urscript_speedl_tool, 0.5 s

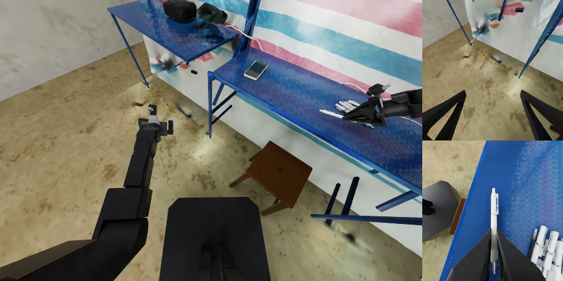R 547 400 332, -52 80 30, 48 -1 87, 9. L -252 517 390, -10 55 83, 99 14 3, 99. Base. Camera 451, 1 87 49, 100 -1 0

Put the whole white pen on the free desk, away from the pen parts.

speedl(in_tool([0.078, 0.119, -0.007, -0.45, 0.12, 0.51]), a=5) # right
rq_move(255) # right
speedl(in_tool([0.000, 0.000, 0.000, 0.00, 0.00, 0.00]), a=5) # left
rq_move(2) # left
set_base([0.000, 0.000, 0.000])
